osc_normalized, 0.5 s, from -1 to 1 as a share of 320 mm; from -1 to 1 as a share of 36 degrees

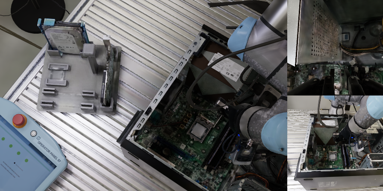R 400 -45 58, -25 -30 -92, 4 95 -32, 23. Camera 710 -107 951, -26 -16 -95, -51 86 0

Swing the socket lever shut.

[-0.015, -0.020, -0.057, 0.000, 0.000, 0.000, 0.48]
